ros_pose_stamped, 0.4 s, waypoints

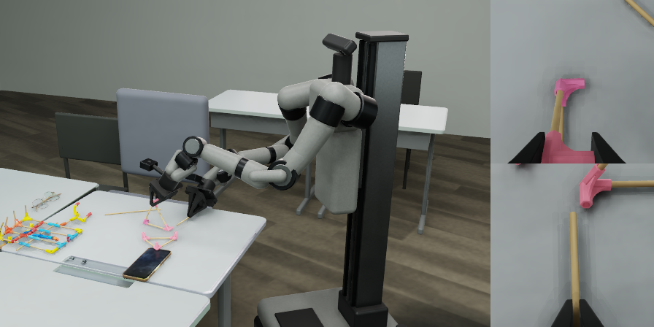R 498 -116 21, 59 60 -55, 71 -70 0, 3. L 613 -91 88, 41 -41 -81, -71 -70 -1, 23. Base. Camera 739 1604 832, -23 -91 -34, -97 24 0
right_pose: {position: {x: 0.4975, y: -0.1165, z: 0.0206}, orientation: {x: -0.812, y: -0.339, z: -0.438, w: 0.184}}
right_gripper: {position: 0.0033}
left_pose: {position: {x: 0.6127, y: -0.0914, z: 0.0884}, orientation: {x: 0.878, y: -0.368, z: 0.282, w: 0.115}}
left_gripper: {position: 0.0234}
base: {forward: 0.0000, left: 0.0000, turn_left: 0.000}

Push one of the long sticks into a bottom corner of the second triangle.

right_pose: {position: {x: 0.5046, y: -0.1131, z: 0.0173}, orientation: {x: -0.812, y: -0.338, z: -0.437, w: 0.188}}
right_gripper: {position: 0.0000}
left_pose: {position: {x: 0.6112, y: -0.0902, z: 0.0869}, orientation: {x: 0.879, y: -0.368, z: 0.279, w: 0.116}}
left_gripper: {position: 0.0000}
